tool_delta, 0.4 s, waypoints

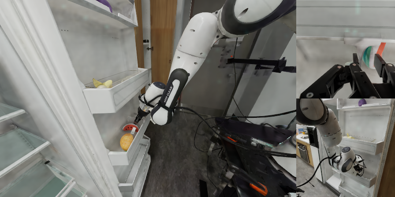R -97 447 525, -44 86 25, -36 9 -93, 32. Camera 521, -1 45 89, 100 3 0

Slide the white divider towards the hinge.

R507520490499500501499
